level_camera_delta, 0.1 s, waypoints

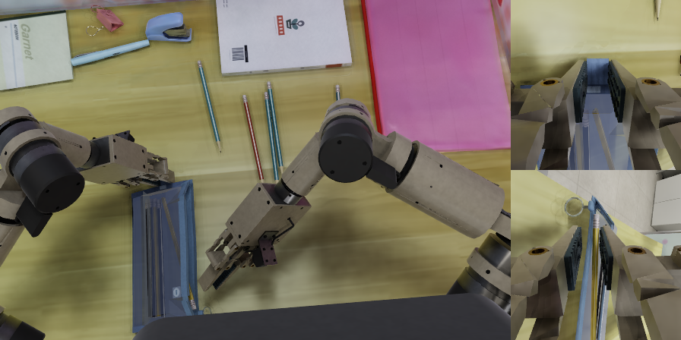R -61 820 127, -56 66 -51, -67 -72 -19, 15. L -153 858 297, 39 91 14, 91 -40 8, 17. Camera 901, 0 94 34, 100 0 0

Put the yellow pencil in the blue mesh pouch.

R513485512500500500501 L500500500500500500483
